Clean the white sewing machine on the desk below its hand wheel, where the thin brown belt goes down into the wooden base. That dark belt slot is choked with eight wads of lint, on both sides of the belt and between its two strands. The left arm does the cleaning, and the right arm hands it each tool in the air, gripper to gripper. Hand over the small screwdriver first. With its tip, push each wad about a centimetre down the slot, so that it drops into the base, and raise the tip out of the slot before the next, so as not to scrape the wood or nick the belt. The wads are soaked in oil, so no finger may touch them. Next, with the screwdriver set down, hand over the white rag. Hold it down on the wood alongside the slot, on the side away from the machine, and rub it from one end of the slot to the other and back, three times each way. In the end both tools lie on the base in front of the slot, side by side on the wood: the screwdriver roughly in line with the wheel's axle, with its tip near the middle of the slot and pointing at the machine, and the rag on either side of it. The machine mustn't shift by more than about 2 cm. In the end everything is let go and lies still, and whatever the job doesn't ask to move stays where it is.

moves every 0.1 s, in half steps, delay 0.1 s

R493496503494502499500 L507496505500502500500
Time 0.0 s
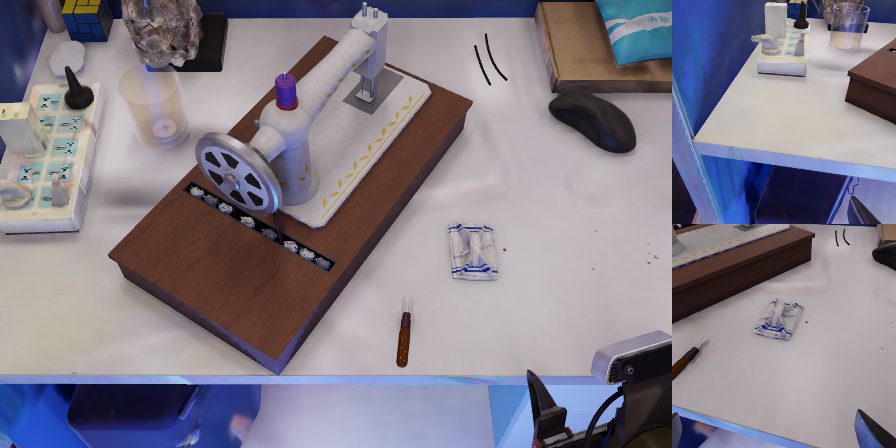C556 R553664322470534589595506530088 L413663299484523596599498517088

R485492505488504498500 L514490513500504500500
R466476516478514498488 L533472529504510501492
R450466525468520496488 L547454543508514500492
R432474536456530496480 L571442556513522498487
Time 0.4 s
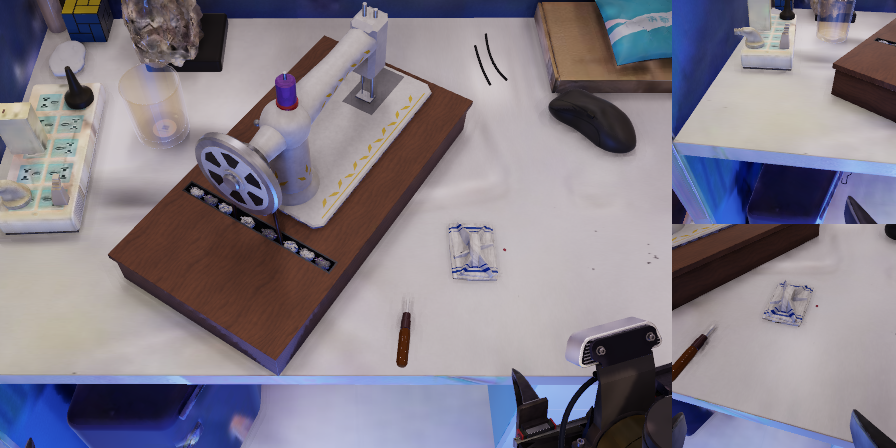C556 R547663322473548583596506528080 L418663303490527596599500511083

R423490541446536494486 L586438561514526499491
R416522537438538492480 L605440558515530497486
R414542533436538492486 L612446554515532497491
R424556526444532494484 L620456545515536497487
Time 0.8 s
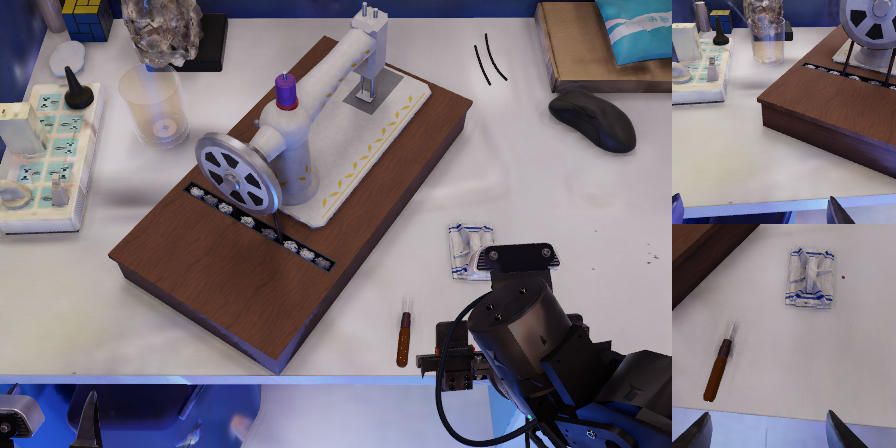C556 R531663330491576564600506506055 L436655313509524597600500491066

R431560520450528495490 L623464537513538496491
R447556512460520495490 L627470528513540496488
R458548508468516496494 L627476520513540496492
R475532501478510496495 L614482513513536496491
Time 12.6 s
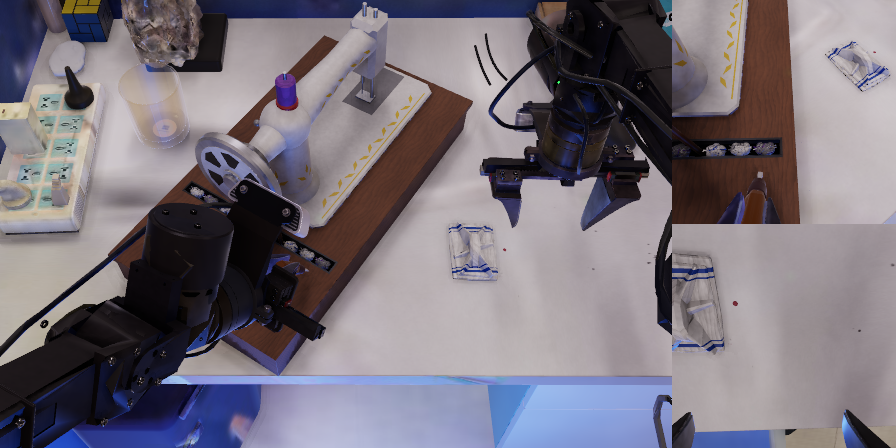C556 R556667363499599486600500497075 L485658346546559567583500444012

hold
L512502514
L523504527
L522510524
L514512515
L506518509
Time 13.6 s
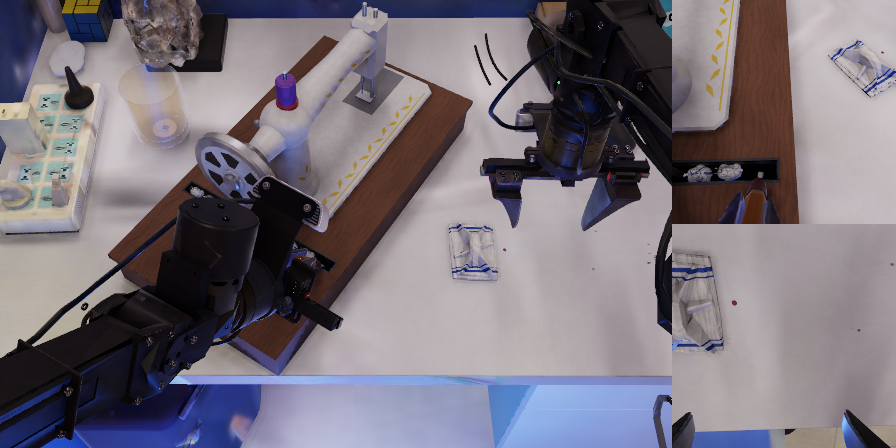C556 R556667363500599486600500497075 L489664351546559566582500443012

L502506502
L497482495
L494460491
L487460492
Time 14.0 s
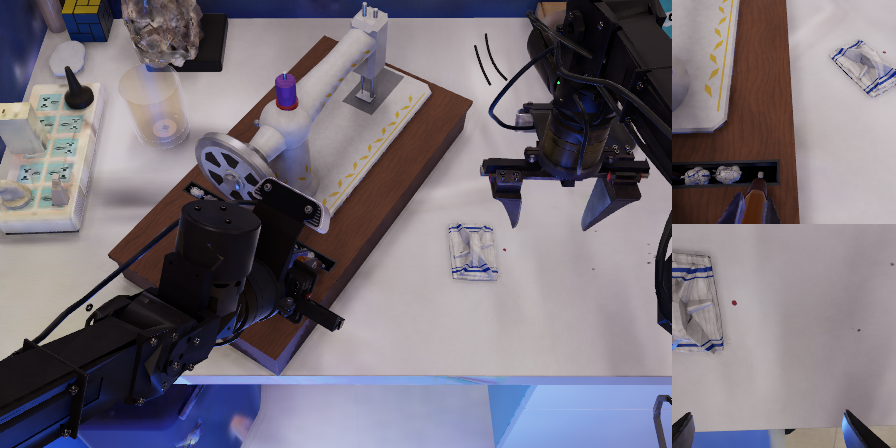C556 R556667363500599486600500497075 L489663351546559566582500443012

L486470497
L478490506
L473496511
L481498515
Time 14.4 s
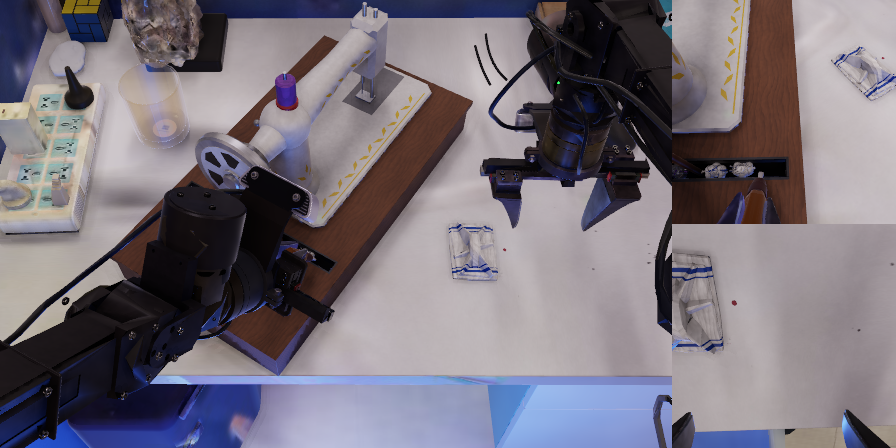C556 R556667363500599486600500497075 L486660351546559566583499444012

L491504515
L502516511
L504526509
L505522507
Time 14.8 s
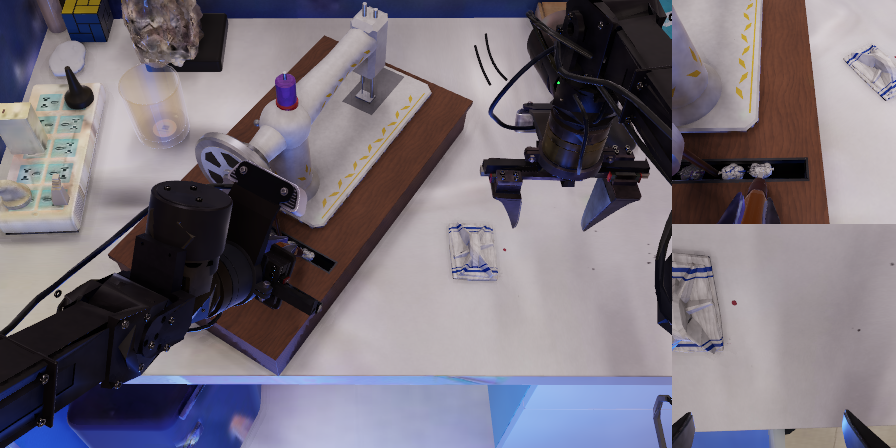C556 R556667363500599486600500497075 L484662353546559566583499444012

L503520505
L502510502
L502506502
L497482495
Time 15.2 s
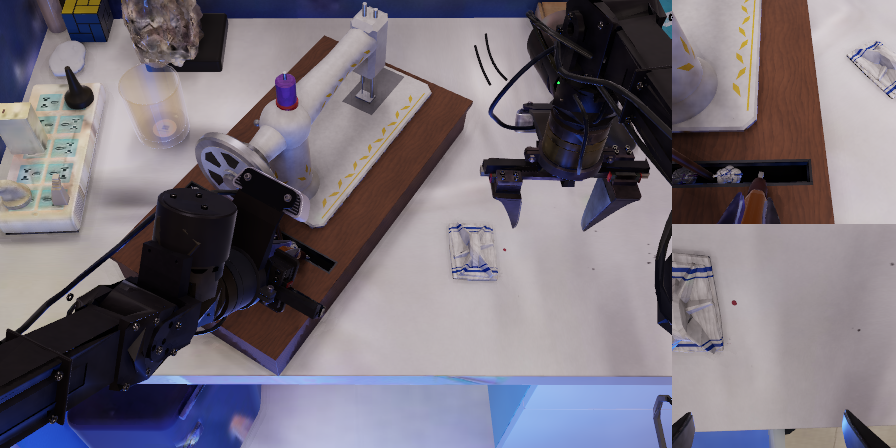C556 R556667363500599486600500497075 L485664354546559567583499444012

L494460491
L489460492
L487472495
L479490504
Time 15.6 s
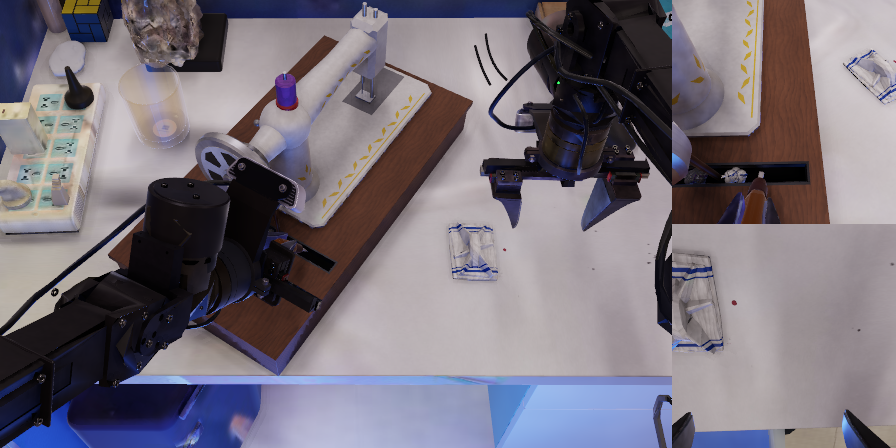C556 R556667363500599486600500497075 L483659354546559567583499444012

L473496511
L481500515
L491506515
L502520509
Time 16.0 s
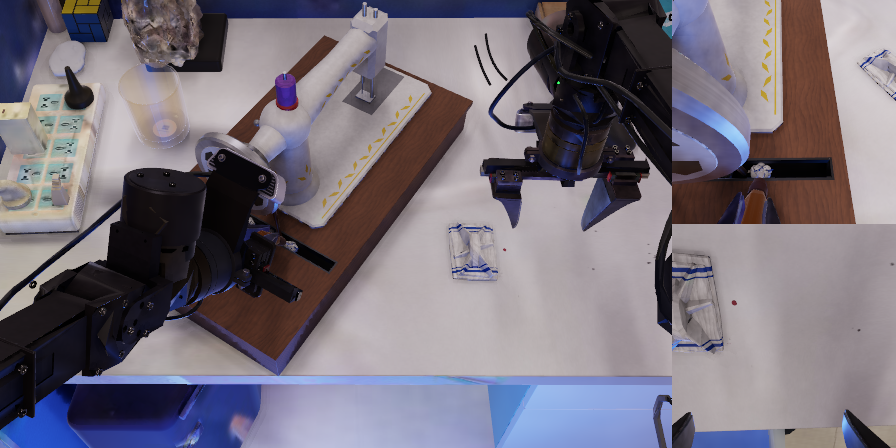C556 R556667363500599486600500497075 L479659356545559567583499444012

L505526507
L505522505
L503520505
L504512503
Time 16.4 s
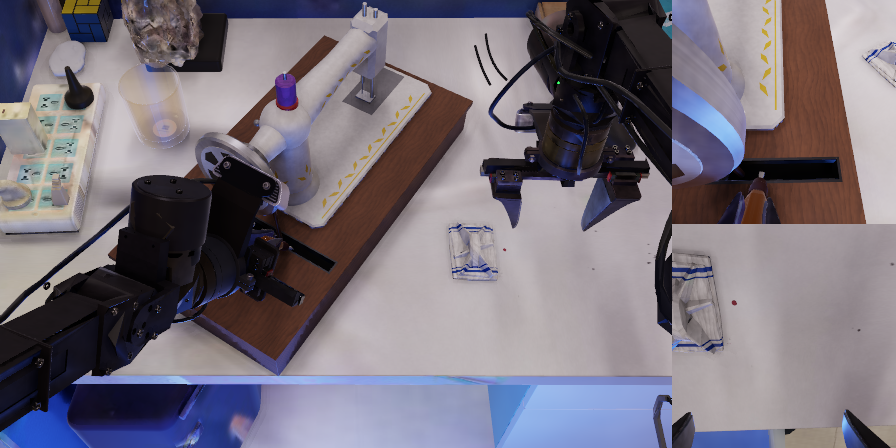C556 R556667363500599486600500497075 L480664357546559566583499444012

L502508502
L499482496
L494458491
L487460483
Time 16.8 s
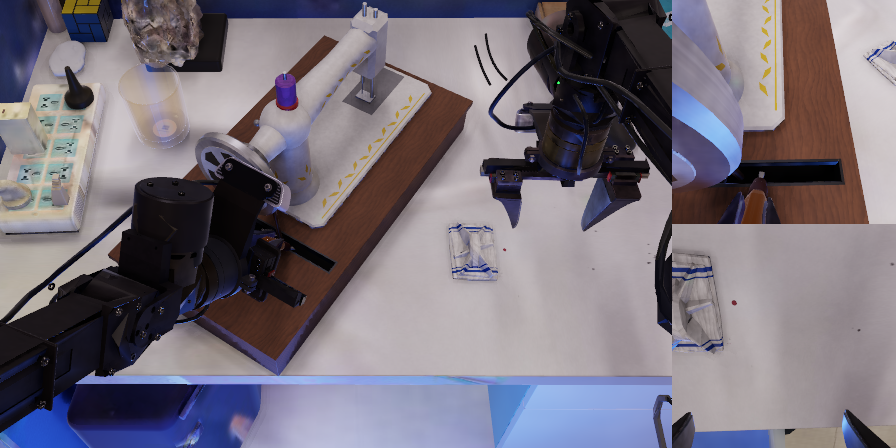C556 R556667363500599486600500497075 L480664357546559566583499444012

L481470482
L476490489
L474498497
L477496502
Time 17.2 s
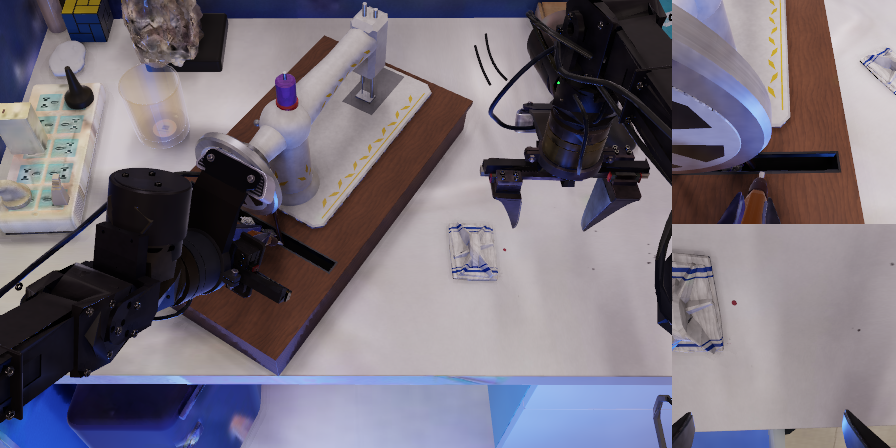C556 R556667363500599486600500497075 L477659355546559567583499444012

L482494501
L486494499
L488496500
L487496502
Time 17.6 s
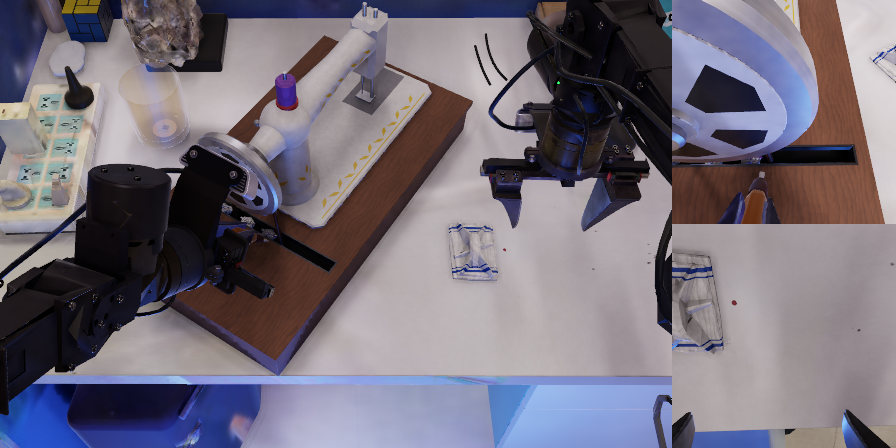C556 R556667363500599486600500497075 L473659356546559567583499444012

L486496501
L490496500
L496496499
L500494498
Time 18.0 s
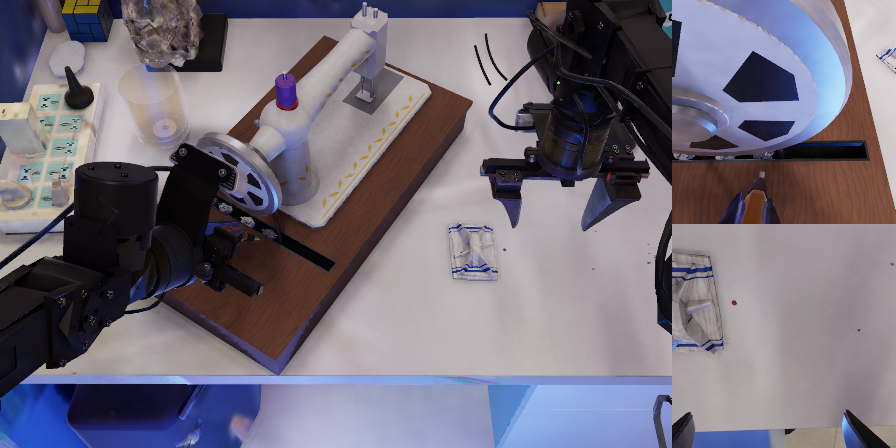C556 R556667363500599486600500497075 L471659357546559566583499444012

L500494498
L500494498
L500494498
L500494498
L500496498
hold
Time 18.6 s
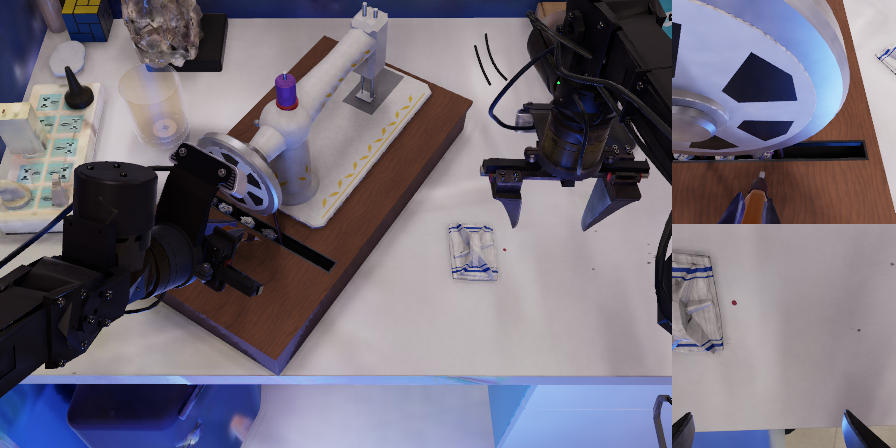C556 R556667363500599486600500497075 L471659357546559566583499444012

L500496498
L500496498
hold
hold
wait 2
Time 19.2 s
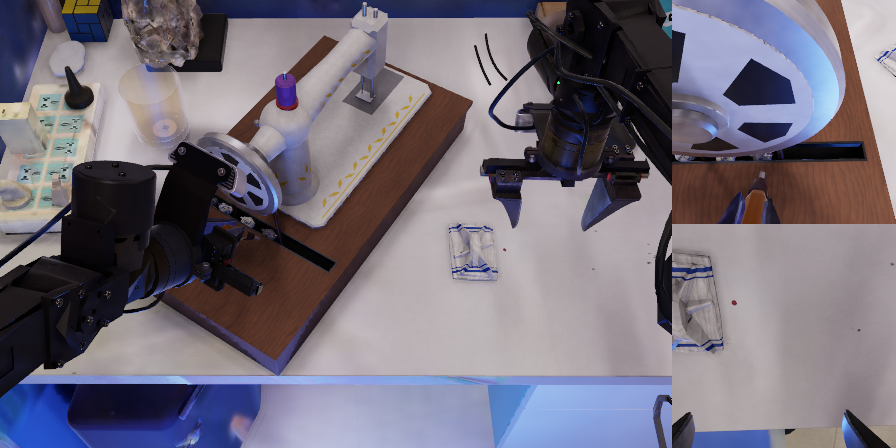C556 R556667363500599486600500497075 L471658357546559567583499444012

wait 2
L508502512
L514502525
L514508525
L509518516
L506526511
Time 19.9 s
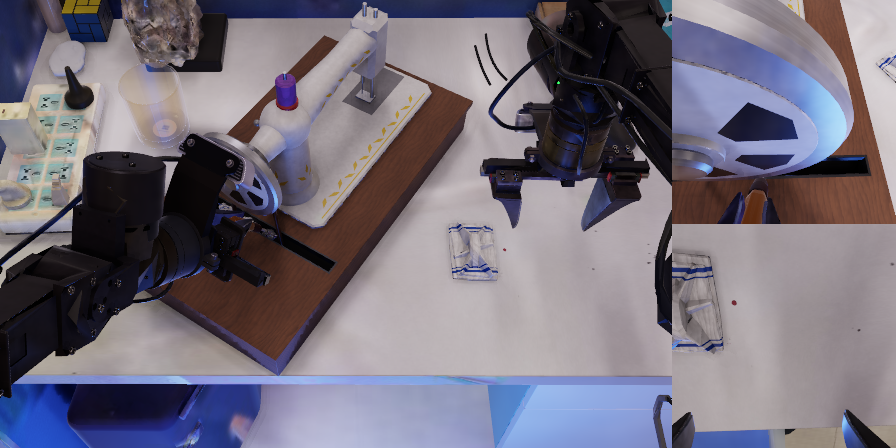C556 R556667363500599486600500497075 L473659359546559566582499443012

L506528511
L504526511
L502524509
L501516506
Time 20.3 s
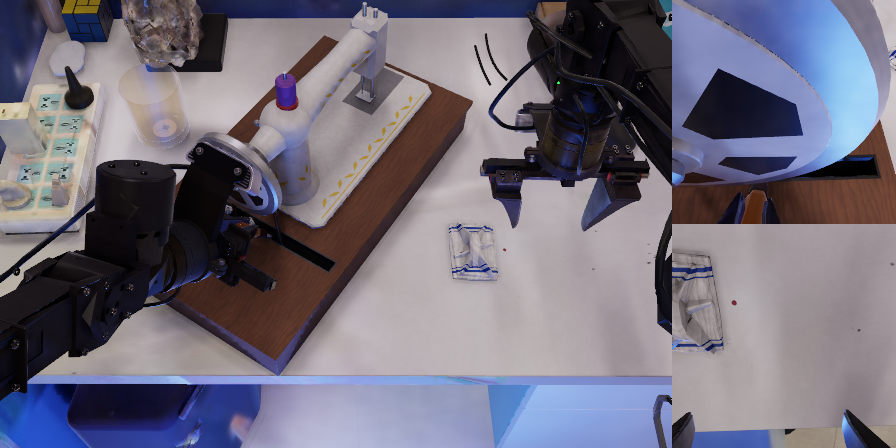C556 R556667363500599486600500497075 L474663361547559566582499443012

L501510506
L498486500
L495464495
L487464495
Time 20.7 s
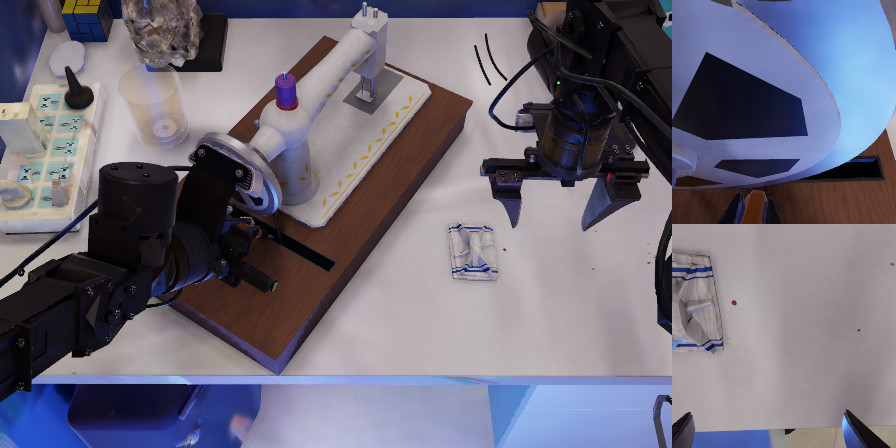C556 R556667363500599486600500497075 L474663361547559566582499443012

L481474503
L469494513
L463500522
L471504525
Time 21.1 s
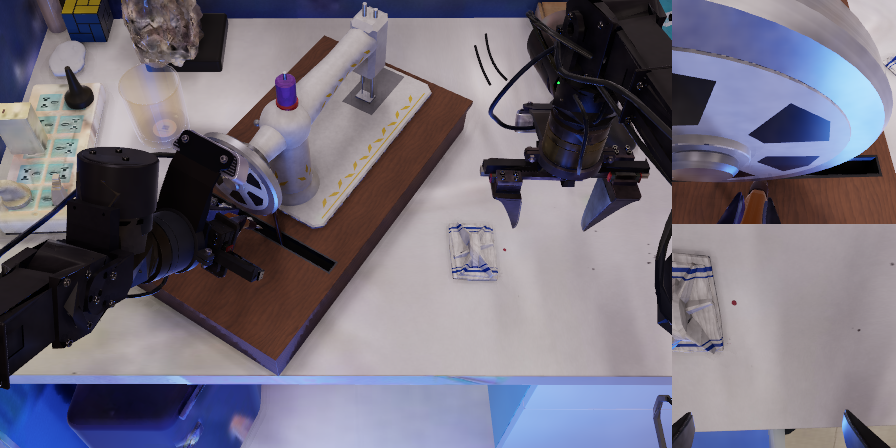C556 R556667363500599486600500497075 L469658362546558567583499444012

L484516521
L500528512
L502532511
L502526511
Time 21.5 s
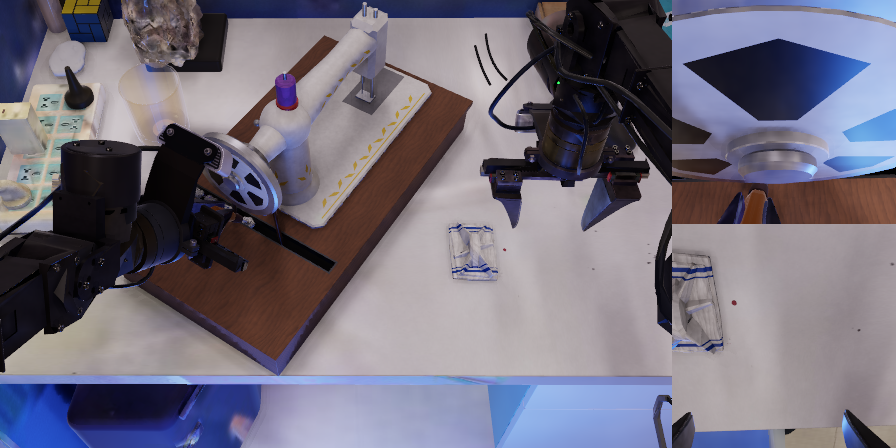C556 R556667363500599486600500497075 L467661364546559566583499444012

L502524509
L501516506
L501510506
L498486500
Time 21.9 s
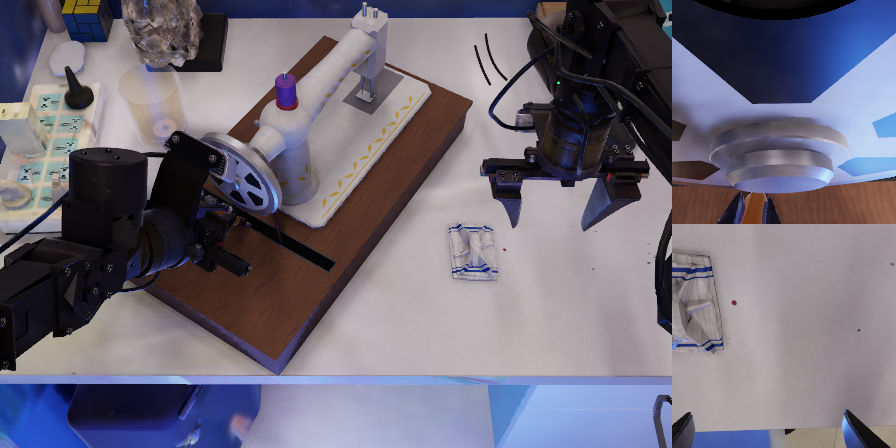C556 R556667363500599486600500497075 L467664365546559566582499443012

L495464495
L486464487
L480472486
L472492495
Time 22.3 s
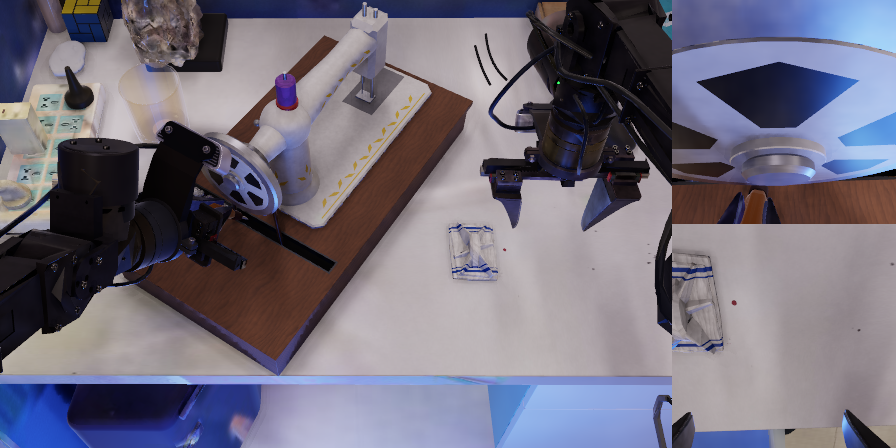C556 R556667363500599486600500497075 L466659364547558567582499443012

L466502506
L466504518
L472502527
L489512528
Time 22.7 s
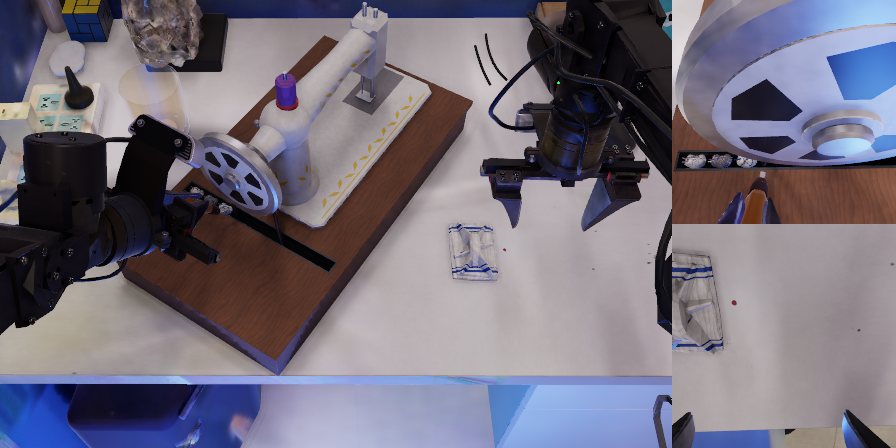C556 R556667363500599486600500497075 L460657366546558567583499444012

L503518525
L507526518
L506530511
L504528509
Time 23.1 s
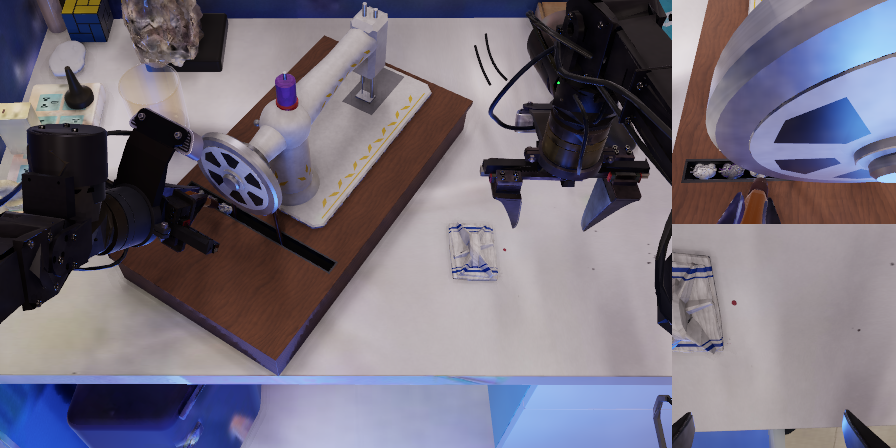C556 R556667363500599486600500497075 L460661369546559566583498444012

L505526507
L505518505
L503510505
L500486498
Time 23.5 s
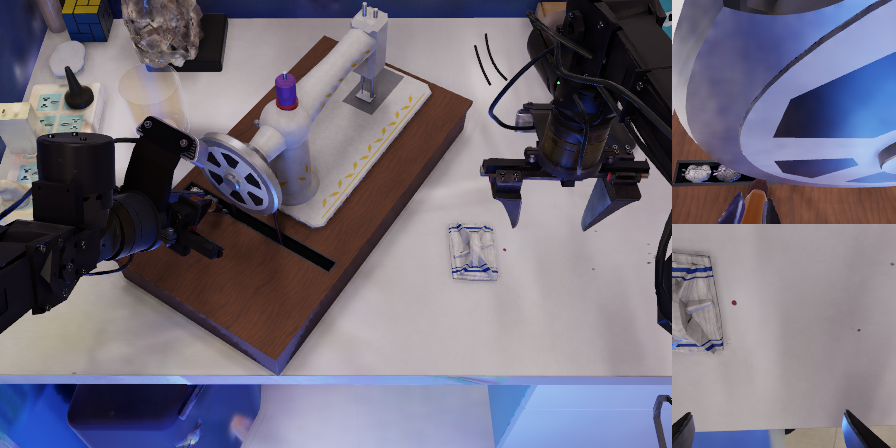C556 R556667363500599486600500497075 L460664370546559566583499444012

L495462493
L489464494
L486472499
L478492508
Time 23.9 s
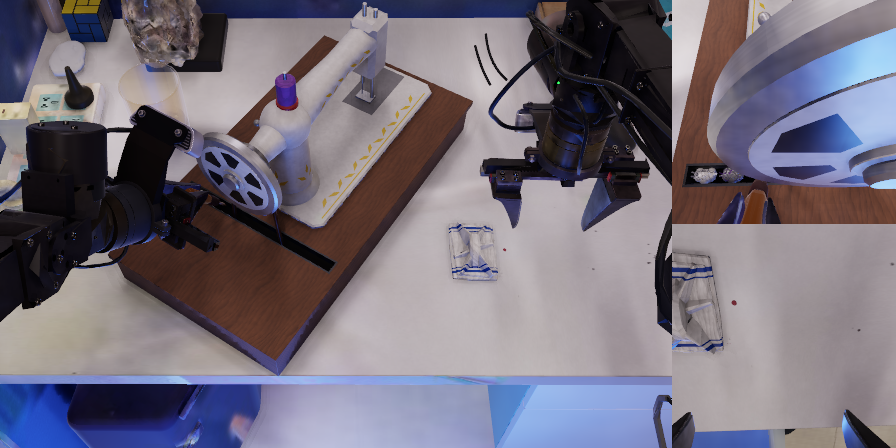C556 R556667363500599486600500497075 L460659370547558567582499443012

L473498513
L480504519
L491520517
L502530511
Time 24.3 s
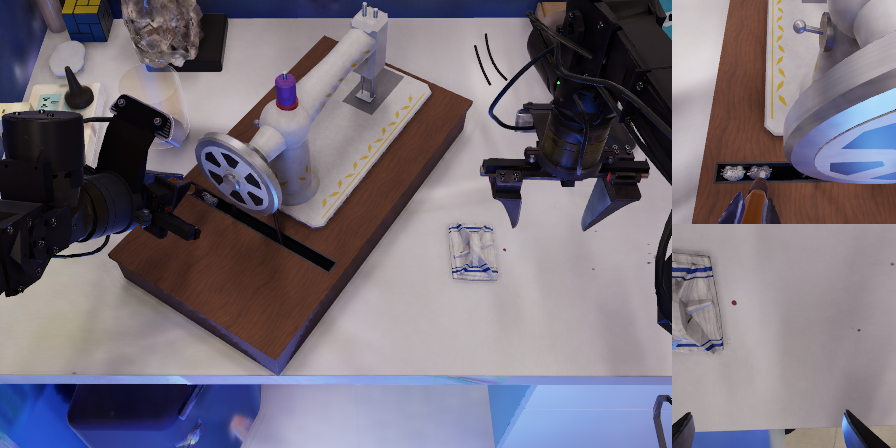C556 R556667363500599486600500497075 L455658372546558567583499444012

L502530509
L502526511
L502526509
L501518506
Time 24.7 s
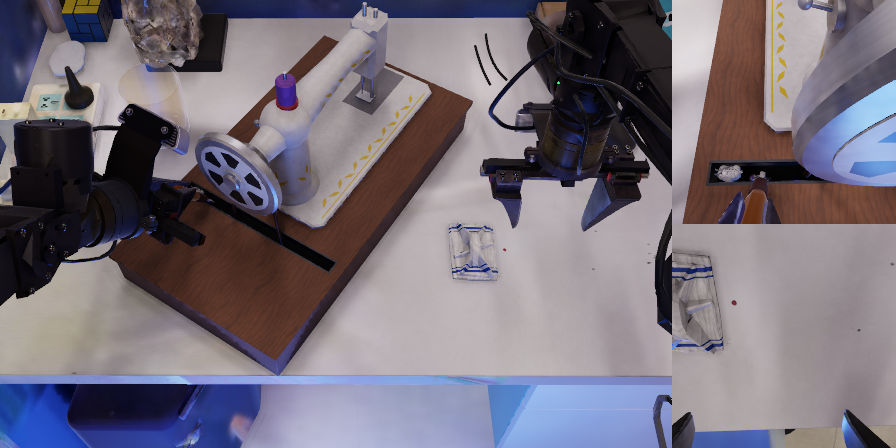C556 R556667363500599486600500497075 L456663373546559566583498444012

L501510504
L498484500
L495462495
L489464494
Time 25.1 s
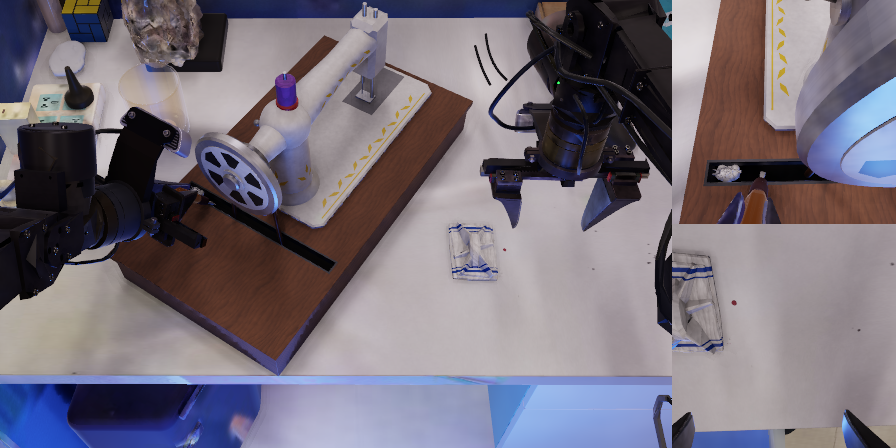C556 R556667363500599486600500497075 L456663373546559566583498444012

L484472497
L478492506
L475498514
L482504519
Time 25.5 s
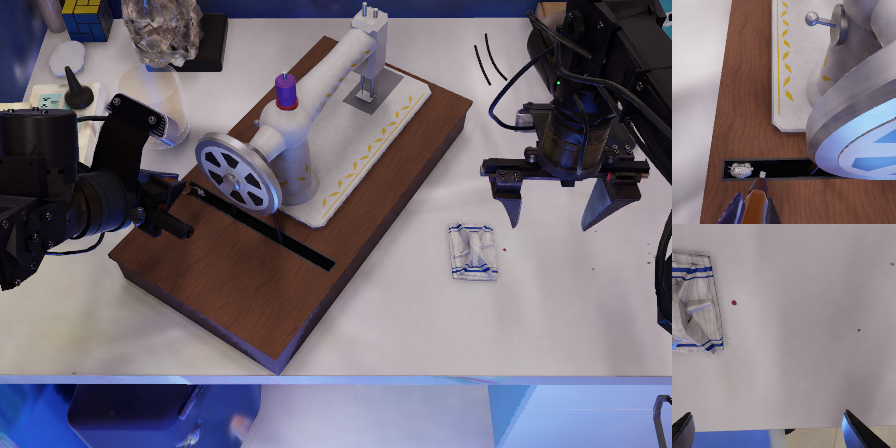C556 R556667363500599486600500497075 L453658373546558567583498444012

L491518517
L500530510
L502532509
L502528509
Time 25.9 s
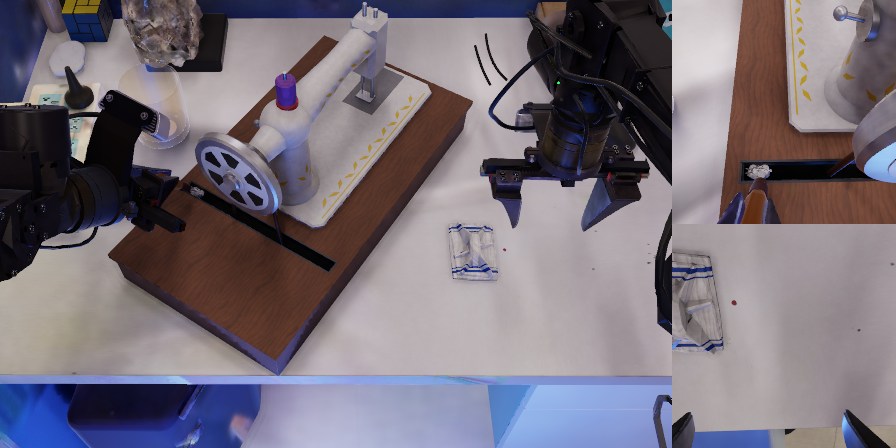C556 R556667363500599486600500497075 L451661376546559566583498444012

L503526507
L503516505
L501510504
L498486500
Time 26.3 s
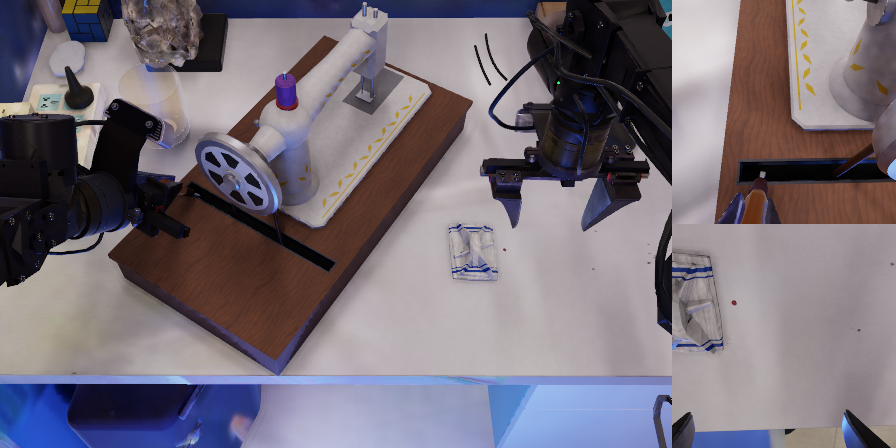C556 R556667363500599486600500497076 L451664376546559566583498444012

L495464495
L492466488
L490474488
L490490488
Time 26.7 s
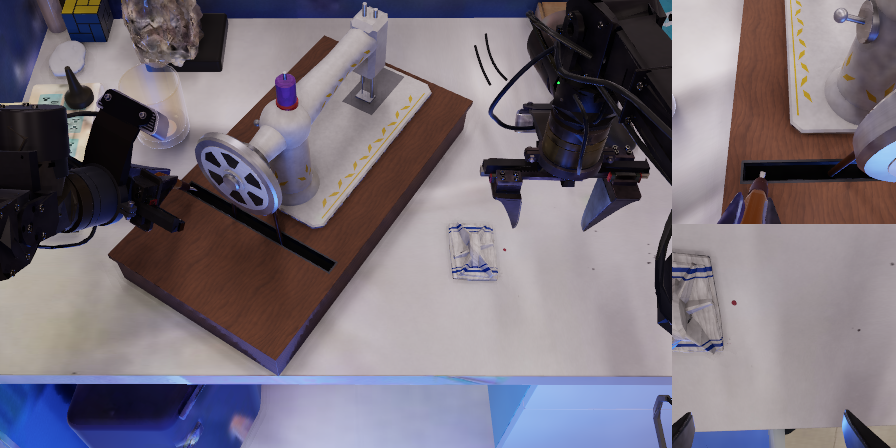C556 R556667363500599486600500497076 L450659375546558567583498444012

L490500486
L490498486
L490494486
L494494491
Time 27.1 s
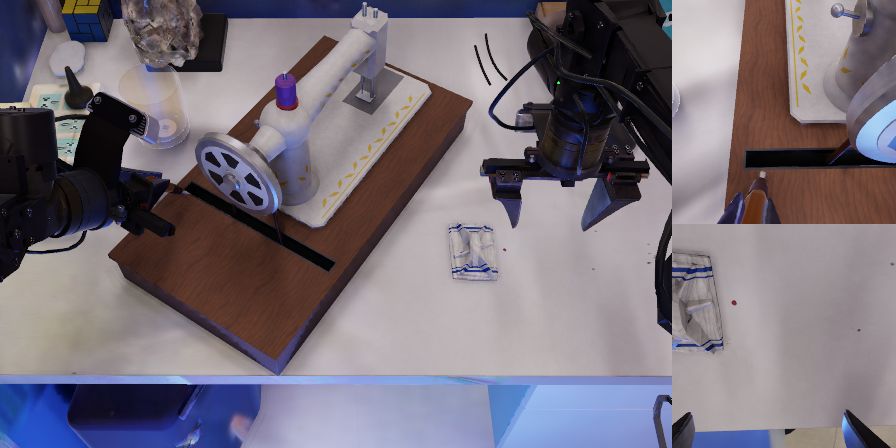C556 R556667363500599486600500497076 L449659373546559566583498444012

L497496495
hold
hold
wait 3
L487500502502500498508
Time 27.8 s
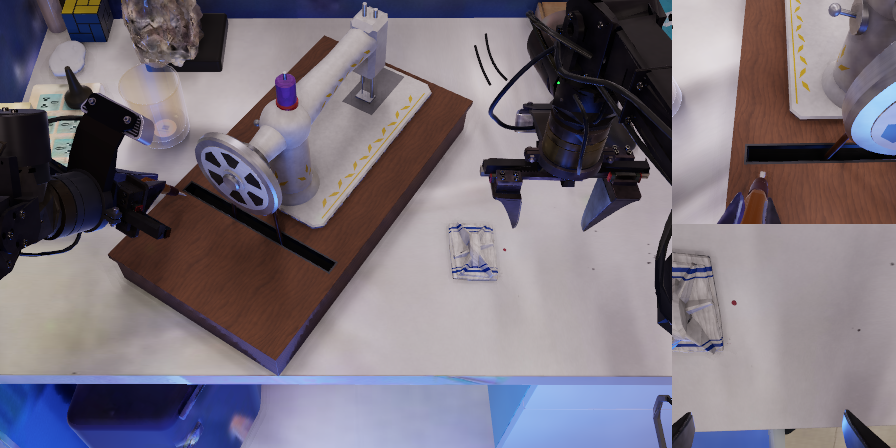C556 R556667363500599486600500497076 L448658372547559566583498444012

L477500506505500497500
L444502514511498494500
L421504520518498491500
L417530511520500490500
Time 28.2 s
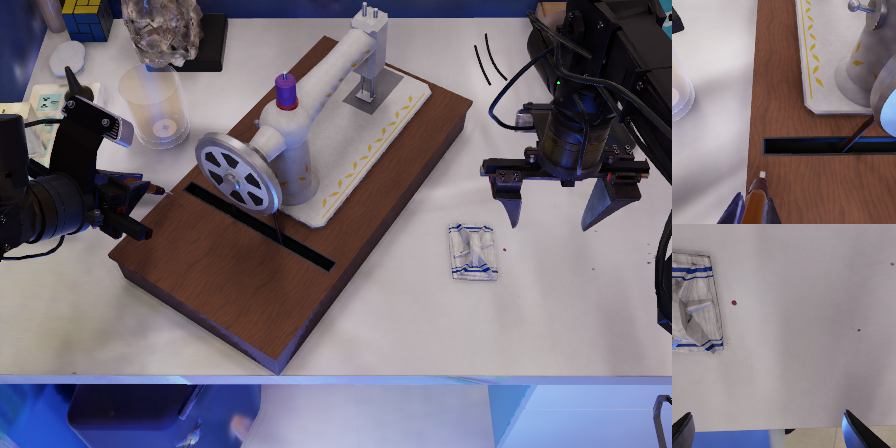C556 R556667363500599486600500497076 L441658373548555569583497444012

L429556501523502488500
L453574491518502489500
L468572488518502489500
R488504508 L481554494516502493500
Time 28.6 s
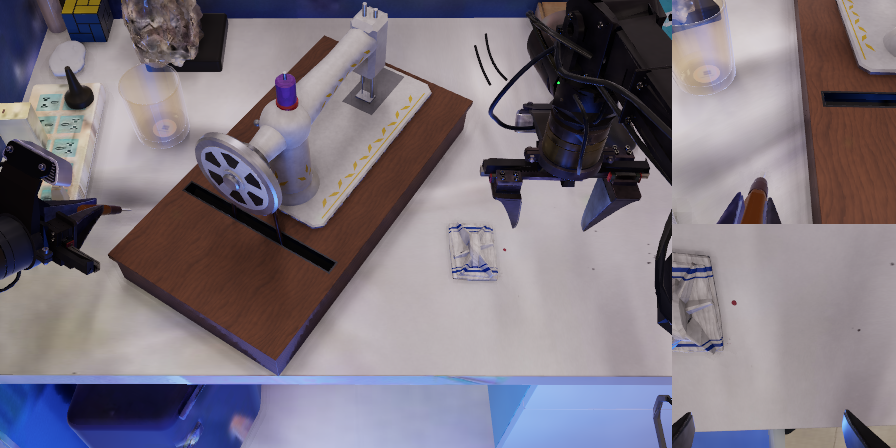C556 R556667363500599486600500497076 L428670371551544574583497445012

R479508514 L488544500511502496500
R455520532 L491532496506500499500
R433528544 L490530488
R426530545506502503500 L490532486
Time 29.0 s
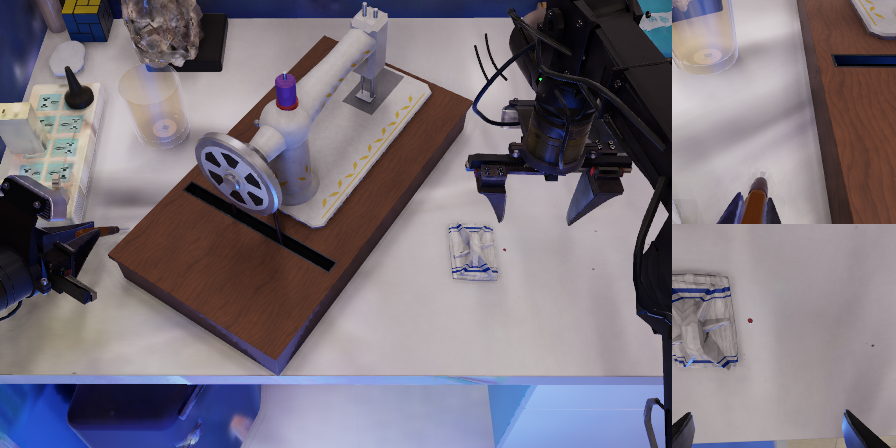C556 R551670367500599486600500497076 L426677370552538576583499444012

R434526538507502503500 L488540486
R454514530507502503500 L488548486
R471510523506502503500 L488554486492498500500
R488504510 L492550490492496500500
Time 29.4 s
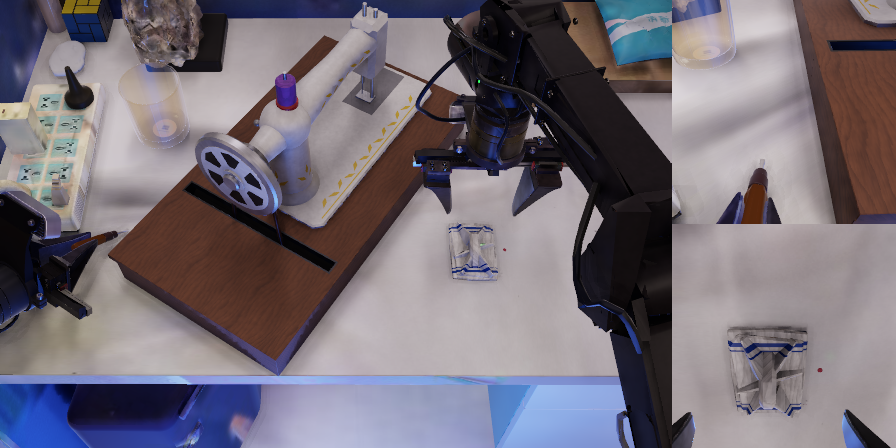C556 R539675374499599489600501498076 L424681367553536577582499443012

R493500505 L493540493494496501500
R496498501 L495530495
L496526497494498501500
L496522497494498501515
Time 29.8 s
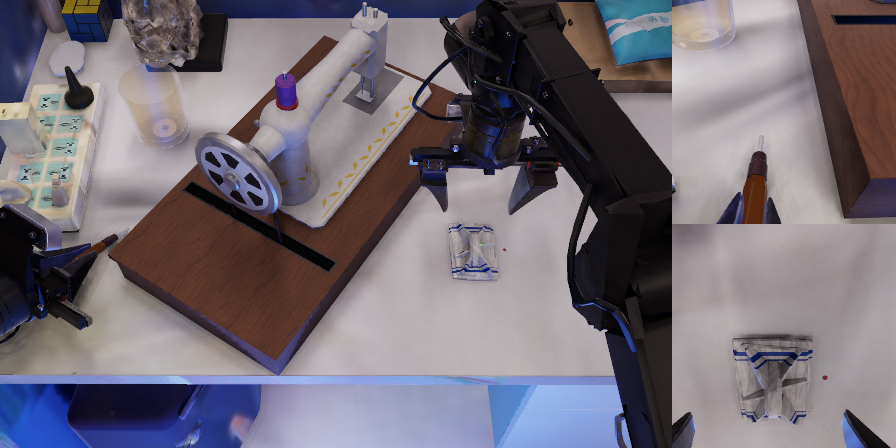C556 R539676374499599489600501497076 L424684367553536577582499443012

R497496504 L498520498494498499515
R497496504 L498516500496498499509
R497496504 L498512500
R497496504 L498510500
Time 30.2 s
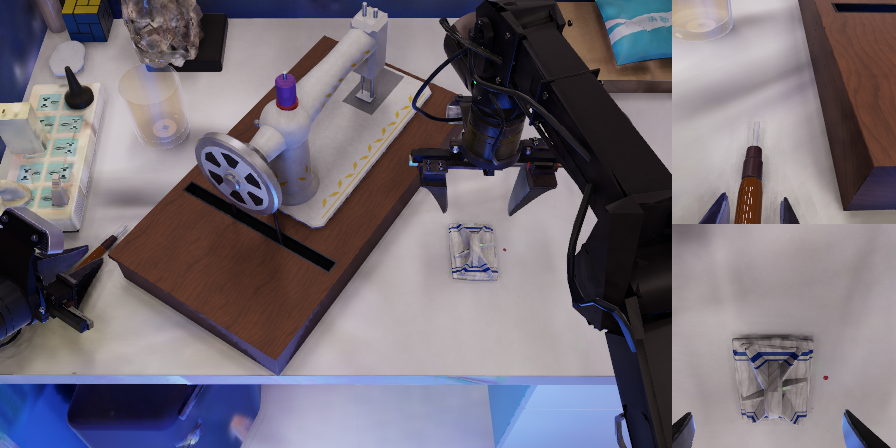C556 R539676374499599489600501497076 L424685366553537576582498443026

L498510500
L498510500
L498508500
L498508502
L498508502
L498508502
L498508502
L498508502
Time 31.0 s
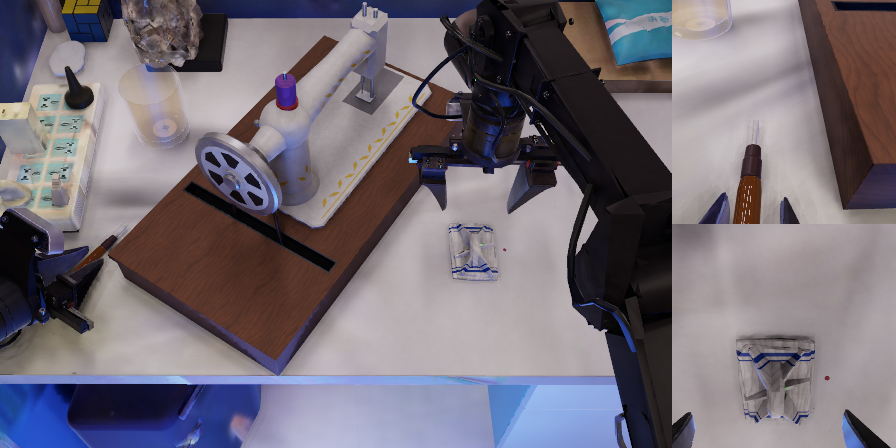C556 R538675375498599490600501497076 L424686366553537576582498443026

L498506502
L498504502
hold
hold
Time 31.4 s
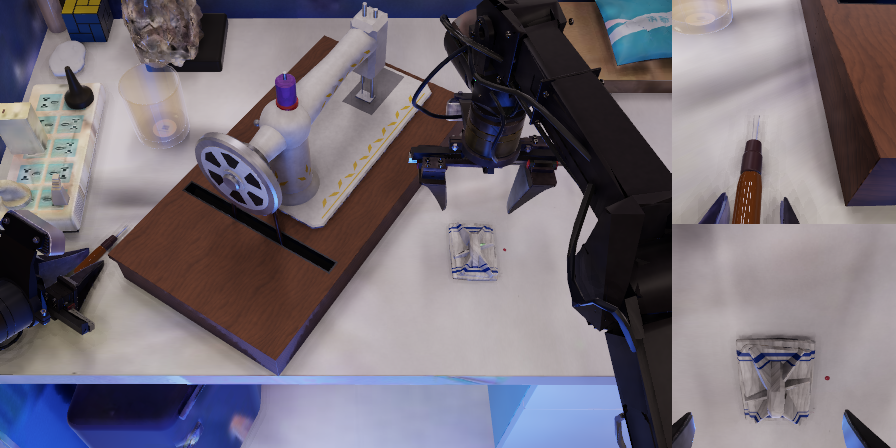C556 R538675375498599490600501497076 L424687366553538576582498443026

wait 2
R502508498 L497488495
R503518496498502500500 L495476493
R503534496496502499500 L500448480
R503542496496502499500 L506424467
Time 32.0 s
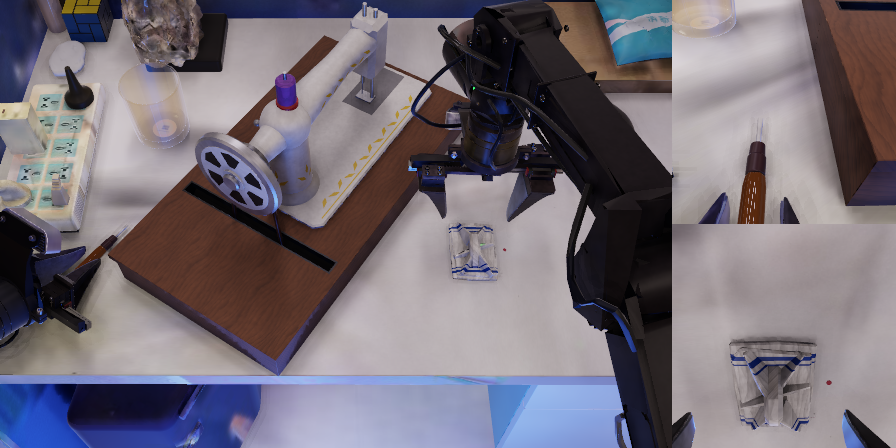C556 R539679373499599488600501497076 L423684365552538576583498444026

R503544496 L537410456
R500542498498502498500 L563410449500500498500
R499528504 L584414443498500498505
R501520504 L586416441498500498505
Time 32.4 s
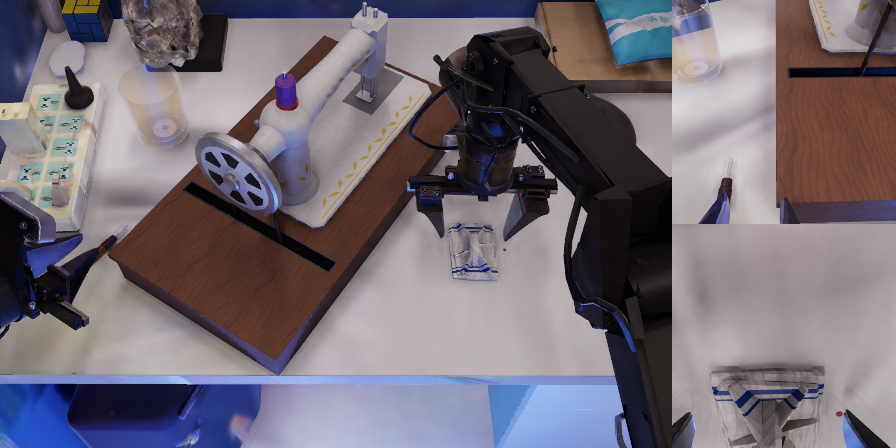C556 R539686372499599485600500496076 L430667358553536577583500444027

R502520502 L591428438498498498505
R502518502 L598442433
R504514503502500498460 L603458430
R504514503502500498460 L603464428
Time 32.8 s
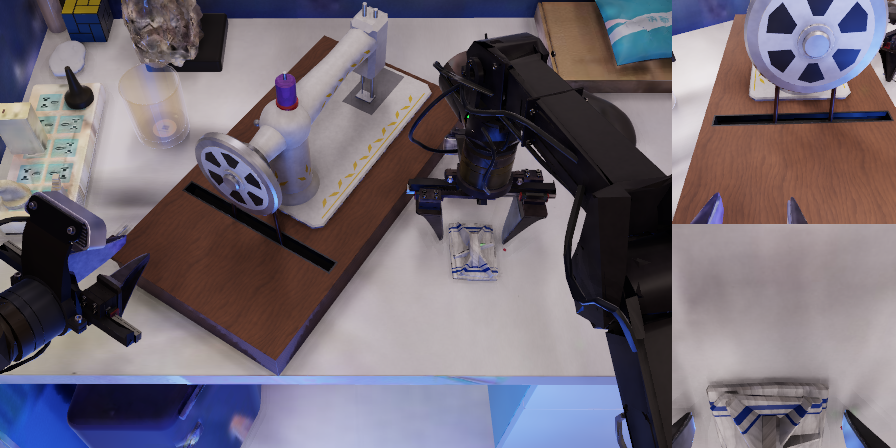C556 R539688372499599485600500495069 L449652346553535577582501443032

R502514502500500498460 L603476428
R502512502500498498460 L603482428
R504512503500498498460 L596490433
R504512503500500498460 L587492439
